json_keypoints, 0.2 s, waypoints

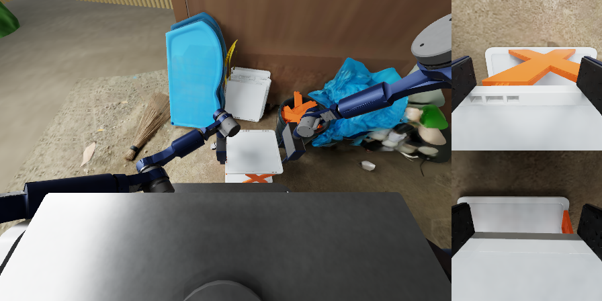R 475 -307 202, -1 1 -100, -100 0 1, 86. L 472 15 201, -1 -1 -100, 100 0 -1, 86. Base. Camera 119 -2 903, 47 0 -88, 0 -100 0
{"right": {"points": [475.5, -307.9, 321.9, 527.9, -306.4, 201.6, 421.9, -306.7, 202.1]}, "left": {"points": [473.1, 16.0, 320.5, 524.6, 14.7, 199.9, 418.6, 14.4, 201.2]}, "base": [0.0, 0.0, 0.000]}

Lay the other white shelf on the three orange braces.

{"right": {"points": [475.9, -306.5, 329.0, 528.4, -304.6, 208.8, 422.4, -305.0, 209.2]}, "left": {"points": [473.0, 15.4, 327.8, 524.5, 13.9, 207.2, 418.5, 13.3, 208.5]}}
